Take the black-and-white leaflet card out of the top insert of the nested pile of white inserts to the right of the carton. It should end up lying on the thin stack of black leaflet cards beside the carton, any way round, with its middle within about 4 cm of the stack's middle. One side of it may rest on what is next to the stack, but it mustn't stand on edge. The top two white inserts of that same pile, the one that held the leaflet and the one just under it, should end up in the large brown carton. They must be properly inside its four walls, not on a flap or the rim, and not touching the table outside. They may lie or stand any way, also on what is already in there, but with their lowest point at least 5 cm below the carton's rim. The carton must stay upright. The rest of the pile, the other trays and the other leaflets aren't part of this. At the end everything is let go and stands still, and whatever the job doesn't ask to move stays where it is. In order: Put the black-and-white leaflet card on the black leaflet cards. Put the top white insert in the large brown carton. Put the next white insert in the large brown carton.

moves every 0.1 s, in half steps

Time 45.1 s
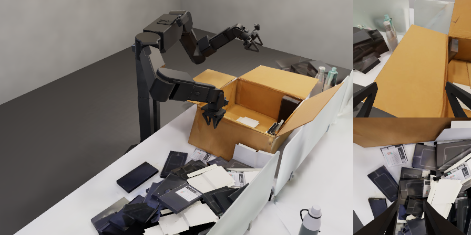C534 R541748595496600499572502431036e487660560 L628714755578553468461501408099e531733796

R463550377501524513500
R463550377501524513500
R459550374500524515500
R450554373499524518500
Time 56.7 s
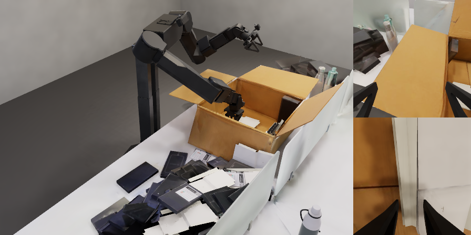C534 R584803680505600496576493436037e545708632 L628714755578553468461501408099e531733796

hold
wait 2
R498482501
R497466499
R496432502
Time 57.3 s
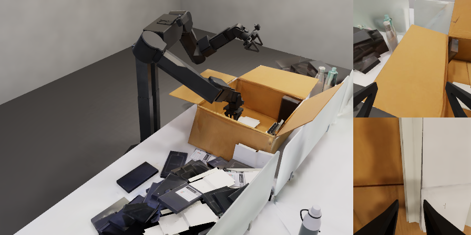C534 R583799682504600495576494436037e545706630 L628714755578553468461501408099e531733796

R503404490
R507382486e502450432
R501374493e502450436
R491376499506498498500
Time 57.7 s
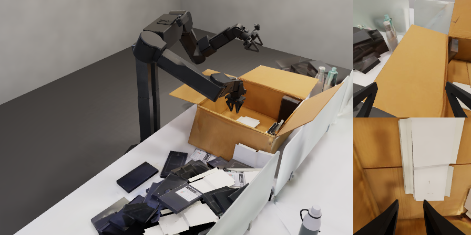C534 R583778680504600494575493435037e547697620 L628714755578553468461501408099e531733796

R489374494504496498500
R482378482503496497520
R473384472503498497520
R458394465504496498534e491410441
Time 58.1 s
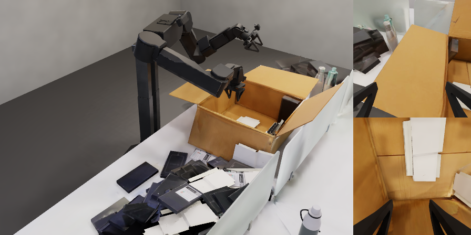C534 R579755677503600497575495434060e546685611 L628714755578553468461501408099e531733796

R457400464503496497525e488402444
R461414458495494493528
R458436465498496501517
R465458478501496502516e488442475
